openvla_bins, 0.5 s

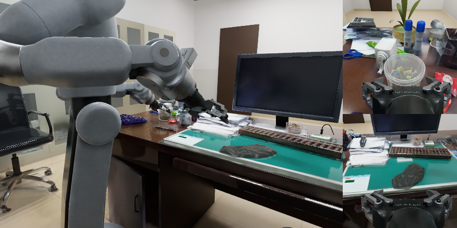R 131 19 661, 55 45 71, 73 15 -66, 102. L -47 -11 1381, 46 42 78, 83 12 -55, 102. Camera 313, 0 -98 -21

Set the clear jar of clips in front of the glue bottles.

128 128 128 128 128 128 255 134 134 138 128 128 128 255
